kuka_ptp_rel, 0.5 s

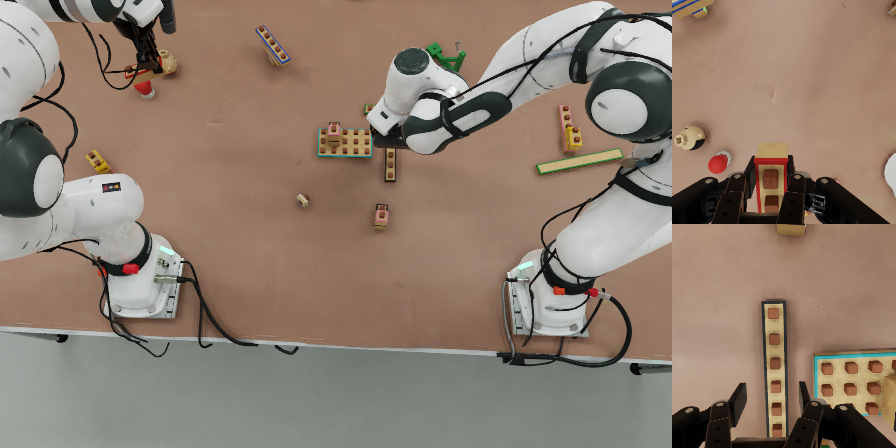R joints 26 16 22 -133 -19 150 -115, 347 -125 79, 7 0 -100, 1 100 0, 56. L joints 17 -29 -25 -141 -12 115 76, 400 462 300, 0 0 -100, -97 -25 0, 32. Camera -307 -3 1138, 36 2 -93, 5 -100 -1

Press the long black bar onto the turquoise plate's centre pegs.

R: PTP_REL {A1 -0.37, A2 -0.01, A3 0.38, A4 -0.08, A5 -0.19, A6 0.01, A7 0.17}
R: GRIP(55.9)
L: GRIP(0.4)
